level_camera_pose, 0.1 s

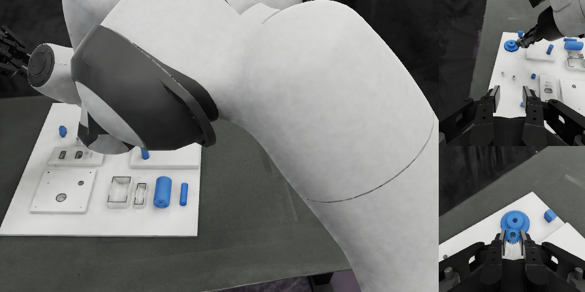R -161 637 714, 36 76 54, 82 2 -57, 20. L -397 531 724, 71 70 7, 10 0 -100, 33. Camera 707, 0 73 68, 100 -1 0
R460659429536576554582502443020 L401633431571570507510500400033

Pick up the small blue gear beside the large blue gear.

R459655430532588536575500434000 L401633431571570507510500401033
